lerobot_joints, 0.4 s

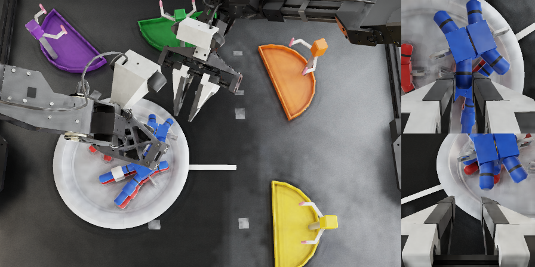R joints -34 47 -10 66 85 -124, 96 29 65, -86 36 -37, 41 91 -7, 23. L joints 1 1 34 9 43 -63, 33 103 97, 11 -24 -97, -53 -84 14, 14. Camera -160 2 802, 28 0 -96, 0 -100 0
{"right_j1.pos": -34.1, "right_j2.pos": 46.8, "right_j3.pos": -10.3, "right_j4.pos": 65.7, "right_j5.pos": 85.0, "right_j6.pos": -124.2, "right_grip.pos": 35, "left_j1.pos": 1.1, "left_j2.pos": 0.6, "left_j3.pos": 33.6, "left_j4.pos": 9.2, "left_j5.pos": 43.3, "left_j6.pos": -63.2, "left_grip.pos": 21}

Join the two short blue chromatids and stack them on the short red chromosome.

{"right_j1.pos": -34.3, "right_j2.pos": 46.2, "right_j3.pos": -10.6, "right_j4.pos": 65.8, "right_j5.pos": 85.0, "right_j6.pos": -124.2, "right_grip.pos": 36, "left_j1.pos": -1.2, "left_j2.pos": -11.6, "left_j3.pos": 49.1, "left_j4.pos": 22.6, "left_j5.pos": 36.3, "left_j6.pos": -66.7, "left_grip.pos": 0}
